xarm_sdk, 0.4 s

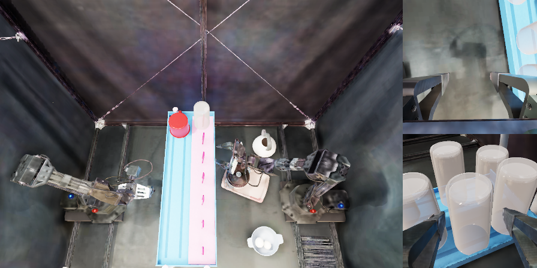R 200 -60 154, 34 92 -22, 94 -35 0, 62. L 44 273 83, 36 -28 -89, -17 -96 23, 62. Camera -208 -7 1213, 43 2 -90, 1 -100 -1
right.set_servo_cartesian([199.8, -60.1, 153.6, 179.4, -77.2, 70.4])
right.set_gripper_position(839)
left.set_servo_cartesian([44.0, 272.6, 83.2, 165.5, -23.1, -4.4])
left.set_gripper_position(842)

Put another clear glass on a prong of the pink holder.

right.set_servo_cartesian([213.4, -13.5, 150.1, 174.0, -78.6, 77.0])
right.set_gripper_position(850)
left.set_servo_cartesian([44.0, 272.4, 83.4, 165.5, -23.1, -4.4])
